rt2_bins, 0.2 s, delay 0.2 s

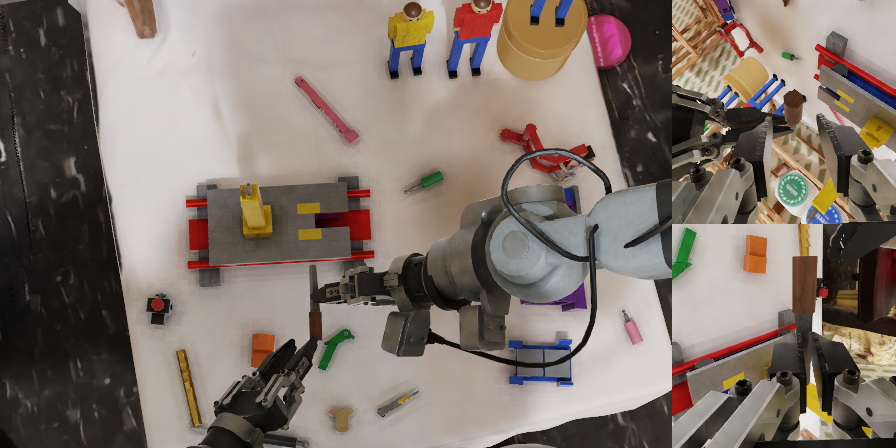R 319 -5 162, 20 68 -70, 9 70 71, 9. L 270 31 169, 61 -65 -45, 20 68 -71, 29. Camera 107 33 1359, 23 -6 -97, -25 -97 0

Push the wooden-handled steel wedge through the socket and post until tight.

0 128 128 128 128 128 128 255 132 125 126 129 128 128 186
